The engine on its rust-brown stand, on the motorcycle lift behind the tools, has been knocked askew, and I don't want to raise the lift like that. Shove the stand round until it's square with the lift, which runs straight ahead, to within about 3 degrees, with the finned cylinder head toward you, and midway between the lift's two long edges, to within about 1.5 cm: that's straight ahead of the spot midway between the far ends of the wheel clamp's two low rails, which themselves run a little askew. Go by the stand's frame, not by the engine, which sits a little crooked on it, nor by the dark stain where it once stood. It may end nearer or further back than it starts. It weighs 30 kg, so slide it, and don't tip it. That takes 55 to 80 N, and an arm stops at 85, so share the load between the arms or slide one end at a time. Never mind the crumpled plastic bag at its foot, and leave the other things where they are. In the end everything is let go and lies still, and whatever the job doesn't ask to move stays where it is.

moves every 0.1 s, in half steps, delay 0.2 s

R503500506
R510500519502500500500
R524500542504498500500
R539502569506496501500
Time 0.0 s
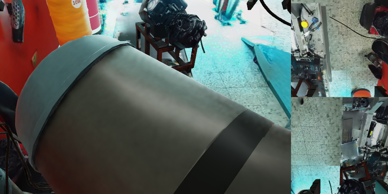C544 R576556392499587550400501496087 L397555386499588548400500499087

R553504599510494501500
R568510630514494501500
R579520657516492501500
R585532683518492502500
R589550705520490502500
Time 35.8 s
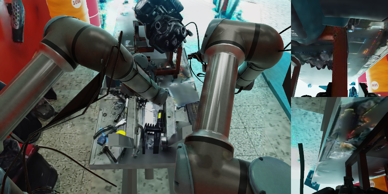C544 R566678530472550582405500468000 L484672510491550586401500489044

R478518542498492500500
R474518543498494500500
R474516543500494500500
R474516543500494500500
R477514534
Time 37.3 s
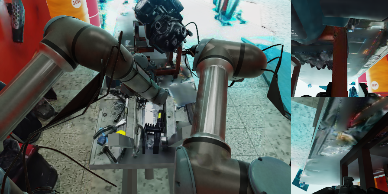C544 R558683548464550579409500459000 L484672510491550586401500489044

R473514517498496500500
R473514515
R475514514
R475512512
R477512510
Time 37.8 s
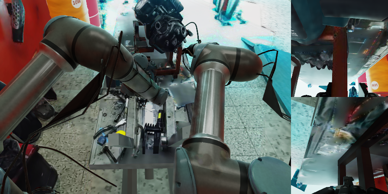C544 R555684551463550578410500457000 L484672510491550586401500489044

R479510510
R481510508
R483510508
R484510505
R484510505
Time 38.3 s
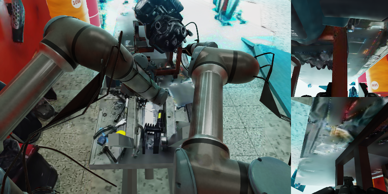C544 R552684553462550578410500457000 L484672510491550586401500489044

R486510505
R486510503
R488510503
R488508503
R488508503
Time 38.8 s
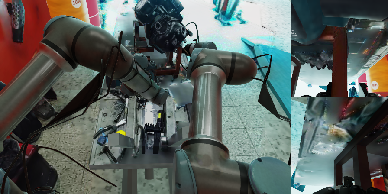C544 R550685553462550578410500457000 L484672510491550586401500489044

R490508503500498500500
R490508503
R490508503
R488508503
R488508503
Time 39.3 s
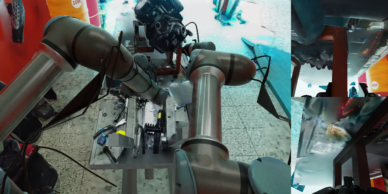C544 R549685554462550578410500456000 L484672510491550586401500489044

R488510503
R490508503
R492508503
R494508501
R494508501
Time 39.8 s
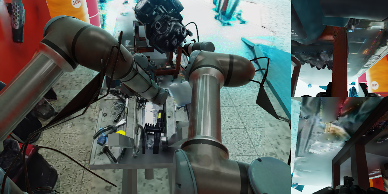C544 R548685555462550578410500456000 L484672510491550586401500489044

R496508498
R496506498
R496506498
R498504500
hold
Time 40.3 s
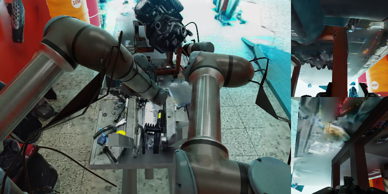C544 R548686555462550578410500456000 L484672510491550586401500489044

hold
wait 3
R496500496 L504500500
R489500495 L508500501
R490500497 L508498497
R490500501 L509494493
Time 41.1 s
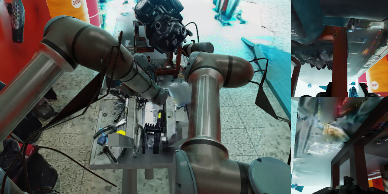C544 R547687555462550577410499456000 L484672510491550586401500489044

R488494501 L501496492
R484494501 L493496493
R480494500 L489498493
R476496502 L490498497
R476498502 L490500499
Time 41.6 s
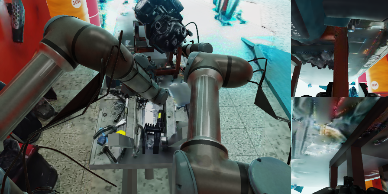C544 R545687554462551577410499456000 L484672510490550586401500489044

R474498500 L490500499
R470498501 L488500501
R468498499 L486500501
R464498499 L484500501
R460498500 L480500502
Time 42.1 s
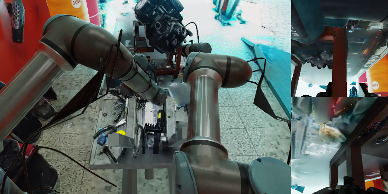C544 R545687555463551578410500457000 L484672509491550586401500490044

R458498498 L478502502
R455498496 L474502502500500500500
R453498494 L472502505
R451498495502498500500 L470502505
R449498493 L468502505500500502500
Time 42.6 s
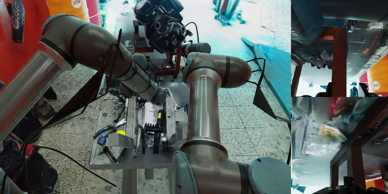C544 R545687555464551578409500458000 L484672509493550586400501491044

R451498493 L468502505
R453498492 L472502503
R455498492500498502500 L474502502
R455498492 L474502502498500502500
R455496492 L472502503
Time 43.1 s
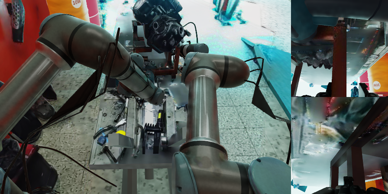C544 R543688555465550579409501459000 L481672510493550586400501492044

R457496492 L472502503498502502500
R455496494 L472504505
R457496494500498502500 L472504505
R457496494 L472504505
R457496494 L472504505500500500500
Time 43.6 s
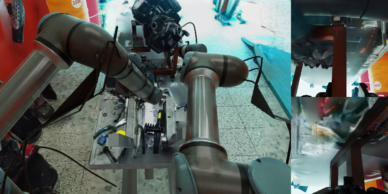C544 R541688554466550579408501460000 L479671510494550586400500493044

R457496492 L472504505
R457496492500498502500 L472502503
R457496492 L472502503500500502500
R459496494 L472502501
R459496494 L472502501500502502500
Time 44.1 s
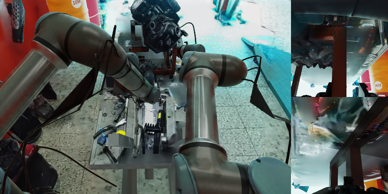C544 R540688554467550580408500461000 L477671510495550586400501494044

R459496494500498500500 L472504503
R459496494 L472504503
R463496493 L474504504
R463496493 L474504504
R463496493 L476504504
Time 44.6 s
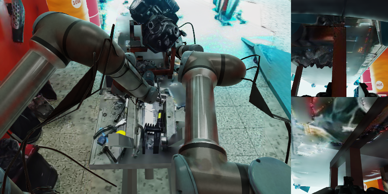C544 R538688553468551580407501462000 L475671510497550587400501496044

R465494493500498502500 L476506504
R465494493 L476504504
R465494493 L476504502500500502500
R465494493 L476504502
R467494495 L478504502
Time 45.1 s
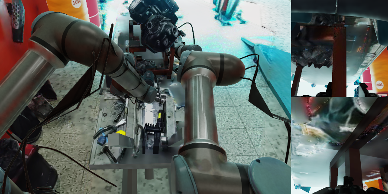C544 R537688553469551580407500463000 L474671511497550587400501496044

R478490498 L478506502
R476490498 L476506504
R478490498 L474506504
R478490498 L472506507498498500500
R480488498502500500500 L471506507
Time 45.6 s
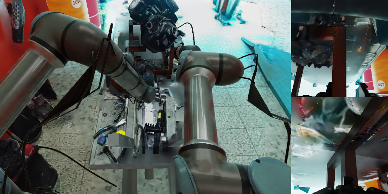C544 R535689552468551580407500463000 L474671511498550587400501497044

R482488498 L471508507
R486488499 L470506505
R486490501 L470506505
R484490501 L470506505
R484492501 L470506503
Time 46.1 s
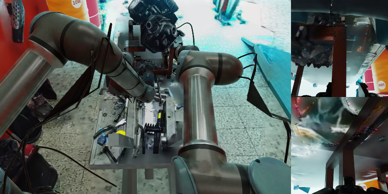C544 R533689552468551580407500463000 L473671511499550587400501498044

R484492501 L472506505
R486492501 L474506504
R500500500500500500500 L500500500500500500500
R500500500
hold
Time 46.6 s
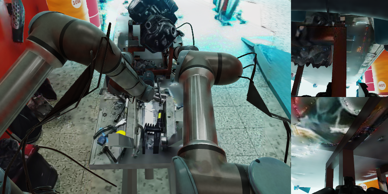C544 R533689551468551580407500463000 L472671511499550586400501498044

L502500502
L504500502
L506500501
L506500501
L504500500
L504502500
L504502500
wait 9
R510496497500500500540 L501494492500500500540
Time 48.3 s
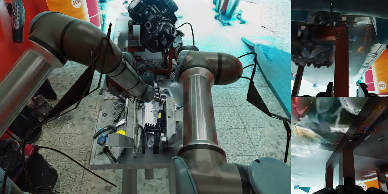C544 R533689551468551580407500463000 L473671511499550586400501498044

R522490494500500500540 L502488484500498500540
R529484491500500500540 L504482476500498500540
R535474491500498500540 L505474471500498500540
R500500500500500500540 L500500500500500500537
R500500500500500500540 L500500500500500500522
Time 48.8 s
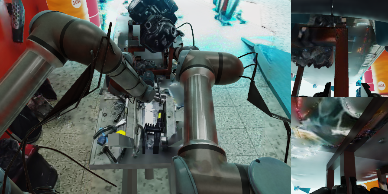C544 R534689551468551580407500463016 L473671510498551586400501498058

R494498505502500500540 L499504506500500500508
R492498505502500500540 L498504504
R494502503500500500540 L498502502
R496500502500500500530
R498498502500500500517
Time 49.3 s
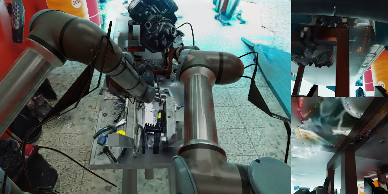C544 R534689551468551580407500463071 L474671509498551586400501497087

R500500502500500500508
R500500500
hold
hold
hold
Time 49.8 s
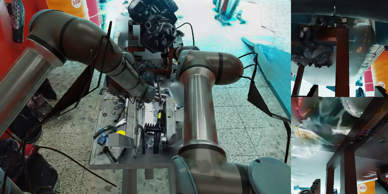C544 R534689551468551580407500463087 L474671509498551586400501497087

R512496497 L497496492
R522490496 L495490484
R533486493 L492486477
R542476494 L491478473502498500500
R546474494 L491476471
R536478497 L496480476
R538478496 L496478476
R538478496 L496478474
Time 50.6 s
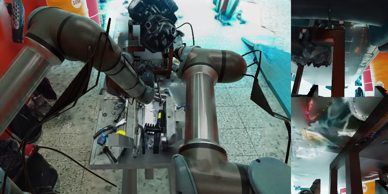C544 R539688550468551580407500463087 L472669506498551586400501497087

R542476494 L493476472500498500500
R546476494 L493474471
R548474494502498500500 L493474469
R538478494 L496478476
R536478495 L494478476
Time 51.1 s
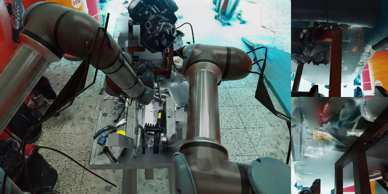C544 R544686549468551580407500463087 L471666502497551586400500496087

R537476492 L494476476
R539474492 L494474474502498502500
R543472490 L493472472
R545472490 L493472472
R556460481 L488460463
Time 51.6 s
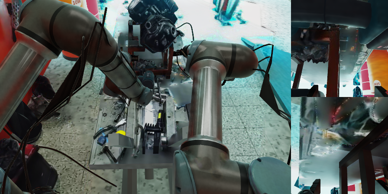C544 R549684548467551580407500462087 L469663499496551586400500496087

R567448470 L486450453
R577436461 L481440444
R582428452 L480432438
R584422448 L478428436
R585420446 L478428434
